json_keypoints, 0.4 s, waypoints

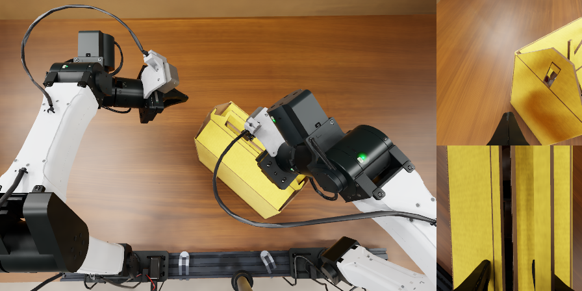R 215 -76 233, 26 26 -93, 71 -71 0, 34. L 354 101 225, 15 -85 -50, -98 -19 3, 0. Camera 61 29 791, 31 -1 -95, -2 -100 0
{"right": {"points": [183.7, -106.7, 344.3, 196.1, -56.5, 232.7, 234.3, -94.8, 232.8]}, "left": {"points": [335.6, 203.4, 285.2, 343.9, 99.3, 225.3, 363.5, 103.1, 224.7]}}

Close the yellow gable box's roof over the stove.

{"right": {"points": [185.3, -108.8, 326.3, 201.2, -64.8, 214.0, 229.5, -92.5, 214.2]}}
